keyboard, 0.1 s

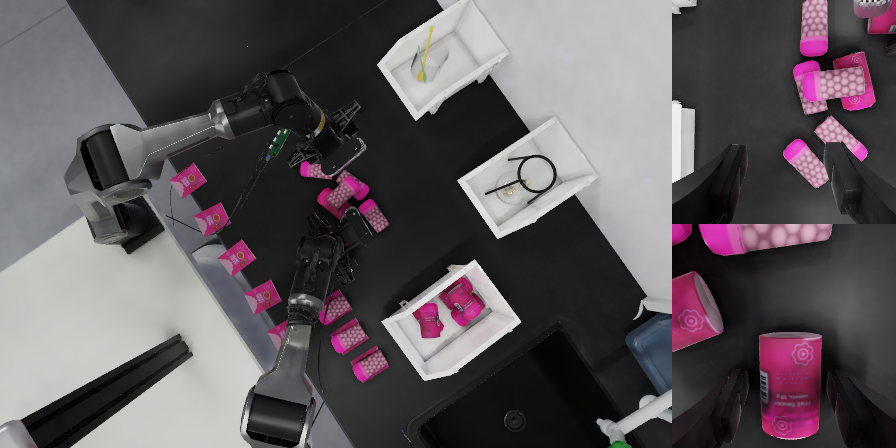R -2 919 20, 14 99 9, 55 0 -84, 54. L 3 785 204, 36 93 -10, -77 24 -59, 51. Camera 935, 0 100 7, 100 0 0

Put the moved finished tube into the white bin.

R> r1 x14
